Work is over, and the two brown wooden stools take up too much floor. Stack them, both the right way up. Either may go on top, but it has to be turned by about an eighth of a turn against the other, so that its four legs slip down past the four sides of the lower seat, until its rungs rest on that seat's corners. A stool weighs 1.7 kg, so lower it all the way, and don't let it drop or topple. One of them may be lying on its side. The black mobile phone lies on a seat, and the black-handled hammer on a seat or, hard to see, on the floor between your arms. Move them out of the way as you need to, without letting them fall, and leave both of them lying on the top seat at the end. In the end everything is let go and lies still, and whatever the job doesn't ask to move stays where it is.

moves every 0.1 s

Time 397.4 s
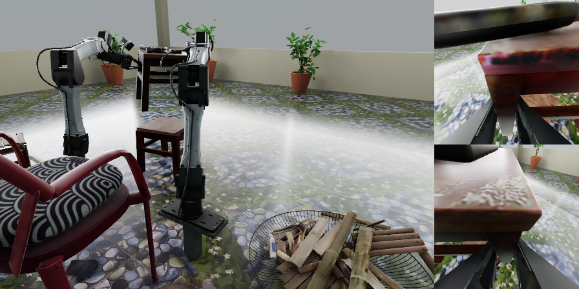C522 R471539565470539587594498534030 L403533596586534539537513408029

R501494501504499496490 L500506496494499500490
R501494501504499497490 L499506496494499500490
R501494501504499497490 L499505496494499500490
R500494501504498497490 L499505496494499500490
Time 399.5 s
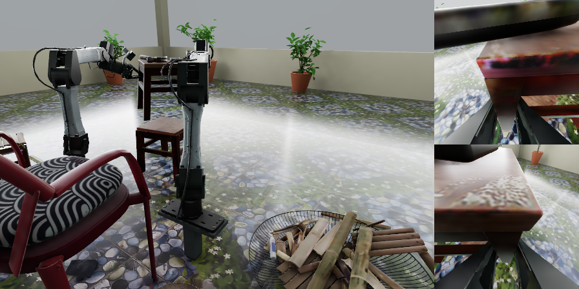C522 R471549564471543586594495534029 L404547594585536538538508408029

R498519506506498498490 L497526503504498497490
R498517508508498498490 L497525504505498498490
R498517509509498499490 L497525505507498498490
R498522509510498499490 L497530506508498498490
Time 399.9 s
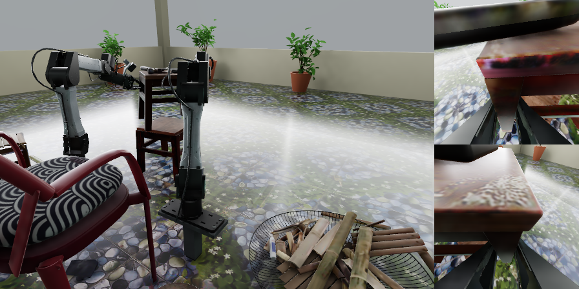C522 R471561563471544585593495535029 L403560593585536538538506408029

R497528509511498499490 L497535507508499498490
R497535509510499500490 L498540507507499499490
R497537509509499500490 L498542508507499499490
R497537509508499500490 L498542508506499499490
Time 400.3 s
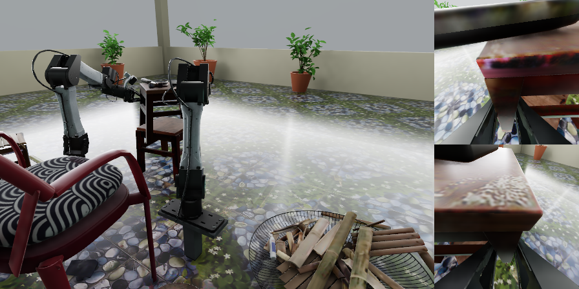C522 R471577562470544585593494536029 L403575592585535539539507408029

R498539508506499500490 L498543509504499500490
R498535509505499501490 L498538510503499500490
R498532510504499501490 L498534510502499501490
R497531511504499501490 L497528510503499501490
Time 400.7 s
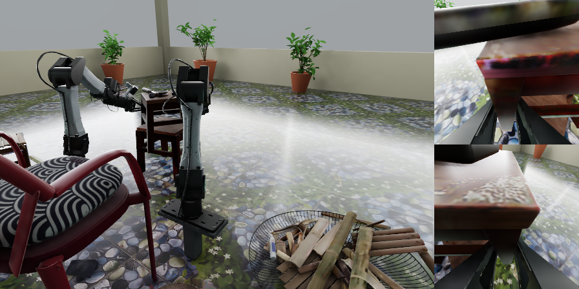C522 R471585561471543585593492535030 L404586591587533537538504408029

R497532512504499502490 L497527510504499502490
R496538512502499502490 L496530508503498502490
R496544511500499503490 L496533507502498503490
R496540509498499503490 L495528505500498503490
